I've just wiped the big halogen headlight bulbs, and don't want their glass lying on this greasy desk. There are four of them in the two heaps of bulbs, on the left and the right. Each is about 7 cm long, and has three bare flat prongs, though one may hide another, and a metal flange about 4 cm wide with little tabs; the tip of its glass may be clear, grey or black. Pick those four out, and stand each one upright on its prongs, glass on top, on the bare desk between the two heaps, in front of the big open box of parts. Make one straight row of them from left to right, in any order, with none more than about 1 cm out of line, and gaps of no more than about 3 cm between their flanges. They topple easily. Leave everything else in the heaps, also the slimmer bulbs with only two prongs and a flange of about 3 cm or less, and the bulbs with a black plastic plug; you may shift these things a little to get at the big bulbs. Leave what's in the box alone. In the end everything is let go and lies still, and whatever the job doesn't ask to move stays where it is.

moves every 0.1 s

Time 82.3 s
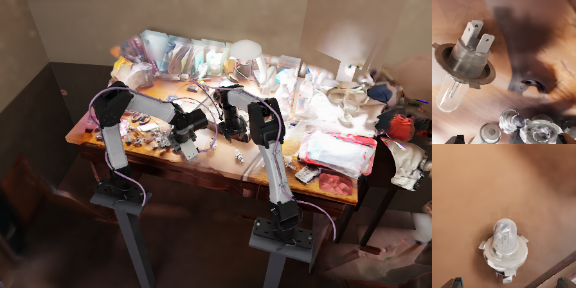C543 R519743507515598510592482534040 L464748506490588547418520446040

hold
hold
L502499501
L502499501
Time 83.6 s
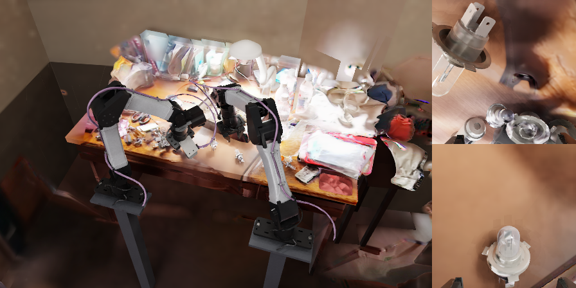C543 R517743508517598509592480534040 L461747508490589545427524436041

R502501495 L488493501497476489500
R503500496 L489494501496475490500
R502500497 L490495502495474490500
R501500498 L491495502495474490500
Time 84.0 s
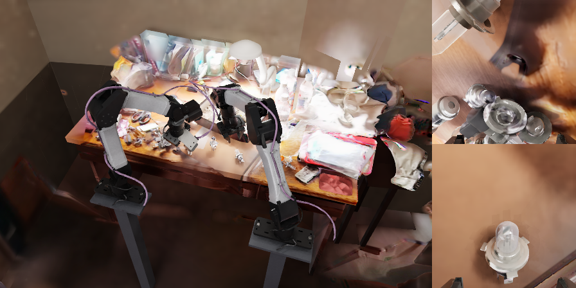C543 R518743507519598508592479534040 L458744509489591540448529419041

R501500498 L491496502495473490500
L491498501495473491500
L492498501495473491500
L494499502494473492500
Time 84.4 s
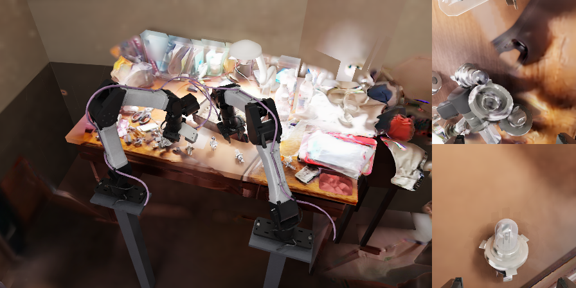C543 R518743507519598508592479534040 L455742511489593534474530408041

L495500502494473492500
L496501503493473493500
L496503502493473493500
L496504502492473494500
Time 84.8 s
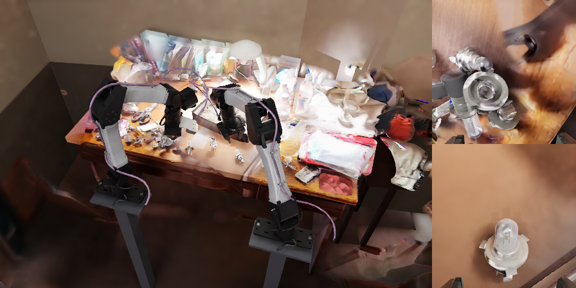C543 R518743507519598508592479534040 L454740513489596528502528404041

L498504501493473494500
L500504501493473494500
L501505501493473494500
L501505502492473494500
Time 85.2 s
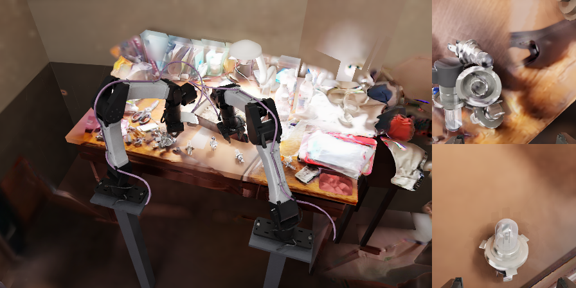C543 R518743507519598508592479534040 L454739515490597521529523407041

L502505502492472495500
L503505502492472495500
L505505501492472496500
L505506501492472496500
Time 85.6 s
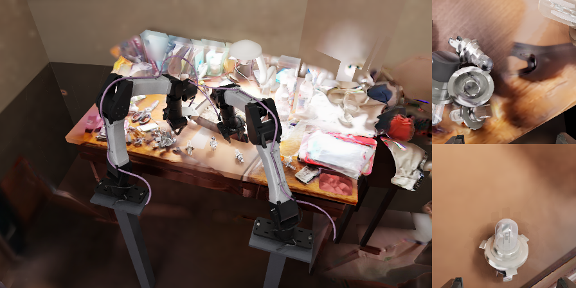C543 R518743507519598508592479534040 L456739517492599514554516417041

L506506501492472496500
L506507501492472496500
L506507500492472497500
L507507500492472497500
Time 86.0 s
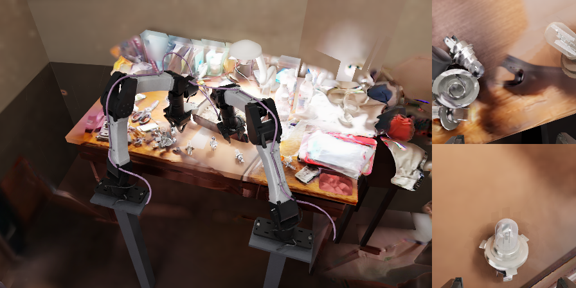C543 R518743507519598508592479534040 L458738519495600508572509431041

L508508500492471498500
L509508500492471498500
L509509499492470498500
L509509499492470499500
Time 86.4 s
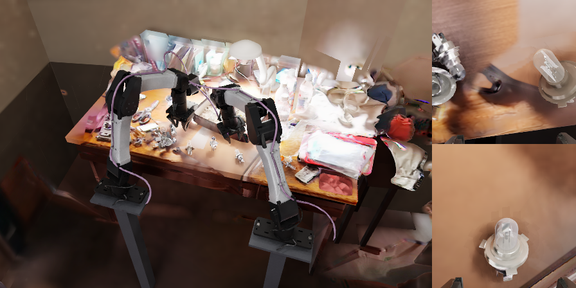C543 R518744507519598508592479534040 L462739520498600502590503456041

L509509498492470499500
L509510498492470500500
L508511497493472500500
L508511496493474501500
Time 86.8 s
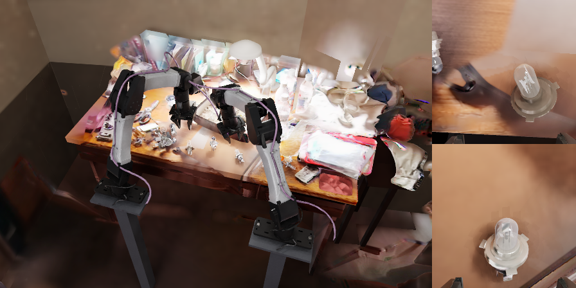C543 R518744507519598508592479534040 L465739521501600498598499482041

L506511496494478502500
L507511496494480502500
L507511495494480502500
L505511495494484502500
